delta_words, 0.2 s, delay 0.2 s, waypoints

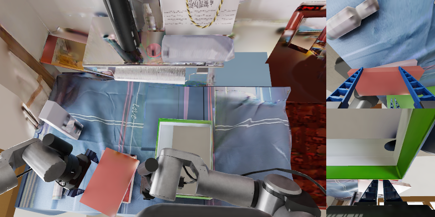R -148 883 98, -37 93 3, -7 1 -100, 11. L -344 891 120, 9 100 -4, 38 0 93, 101. Camera 935, -8 92 39, 100 8 0

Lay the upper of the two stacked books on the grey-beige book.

R right 1 down 9 tipaway 0 open 1 L right 19 down 1 near 19 ccw 8
